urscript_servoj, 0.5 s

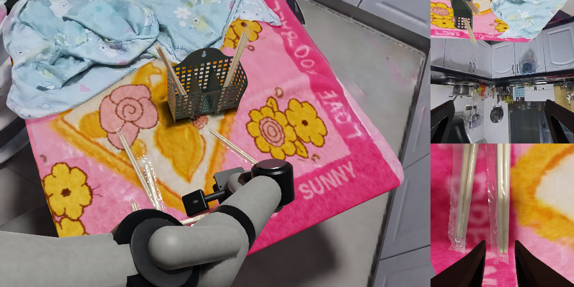R joints -56 18 -73 -43 -52 -50 -41, 467 -161 37, -7 0 -100, 22 98 -1, 29. L joints 47 72 125 -141 11 -69 -75, 274 258 450, 78 3 -62, -2 100 1, 89. Camera 226 -291 788, 35 32 -88, 84 -52 15
servoj([-0.9760, 0.3191, -1.2708, -0.7419, -0.9118, -0.8742, -0.7172]) # right
rq_move(174) # right
servoj([0.8288, 1.2539, 2.1762, -2.4568, 0.2000, -1.2001, -1.3117]) # left
rq_move(2) # left

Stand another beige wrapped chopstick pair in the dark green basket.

servoj([-0.9182, 0.2604, -1.2040, -0.6534, -1.0225, -0.8971, -0.6605]) # right
rq_move(171) # right
rq_move(3) # left
